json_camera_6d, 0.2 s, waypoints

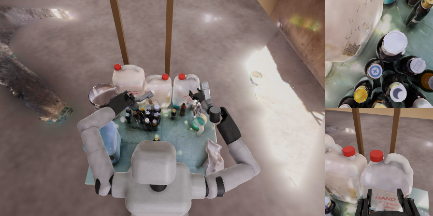R 210 -110 1237, -31 -55 77, 94 -27 18, 49. L -159 50 1410, 20 42 89, 57 69 -45, 32. Camera 1310, 1 -55 -84
{"right": {"position": [0.210, -0.110, 1.237], "rotation": [-0.111, -0.787, -0.607, 0.945, -0.272, 0.181], "gripper": 0.049}, "left": {"position": [-0.159, 0.050, 1.410], "rotation": [0.798, -0.594, 0.103, 0.570, 0.688, -0.450], "gripper": 0.032}}

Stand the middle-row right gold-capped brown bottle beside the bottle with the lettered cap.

{"right": {"position": [0.211, -0.110, 1.238], "rotation": [-0.112, -0.788, -0.605, 0.945, -0.273, 0.180], "gripper": 0.050}, "left": {"position": [-0.161, 0.048, 1.404], "rotation": [0.798, -0.595, 0.100, 0.570, 0.691, -0.444], "gripper": 0.000}}
